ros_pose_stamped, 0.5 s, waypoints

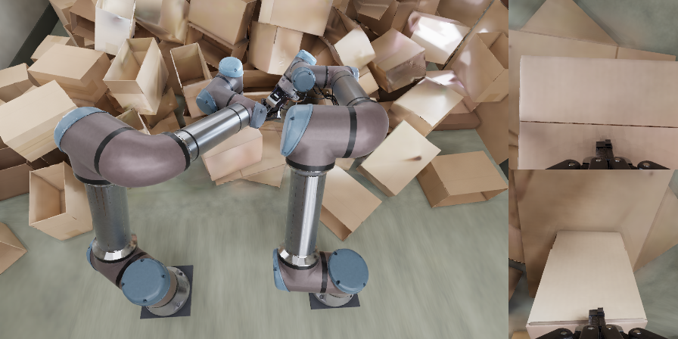R 630 -79 246, -26 56 -79, -91 -42 0, 0. L 618 35 250, 8 4 -100, -42 91 0, 0. Camera -133 -23 1119, 52 -1 -86, -5 -100 -1
right_pose: {position: {x: 0.6297, y: -0.0786, z: 0.2456}, orientation: {x: -0.796, y: 0.510, z: 0.275, w: 0.173}}
right_gripper: {position: 0.0000}
left_pose: {position: {x: 0.6175, y: 0.0349, z: 0.2495}, orientation: {x: -0.214, y: 0.976, z: 0.009, w: 0.043}}
left_gripper: {position: 0.0004}

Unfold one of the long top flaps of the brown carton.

right_pose: {position: {x: 0.6251, y: -0.0793, z: 0.2348}, orientation: {x: -0.795, y: 0.512, z: 0.275, w: 0.174}}
right_gripper: {position: 0.0003}
left_pose: {position: {x: 0.6167, y: 0.0346, z: 0.2472}, orientation: {x: -0.214, y: 0.976, z: 0.010, w: 0.042}}
left_gripper: {position: 0.0000}
